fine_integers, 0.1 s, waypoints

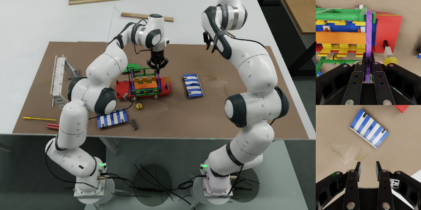R 591 -319 317, -1 0 -100, 68 74 -1, 33. L 540 -20 170, -25 -4 -97, 15 -99 0, 8. Camera -189 -7 1126, 46 -1 -89, 0 -100 2
59125,-31860,31730,-11395,-29218,55,3289,53994,-1951,16974,30880,2313,-4000,841

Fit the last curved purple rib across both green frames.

59038,-31879,31738,-11409,-29258,-8,3314,53994,-1951,16174,30884,2250,-4021,0
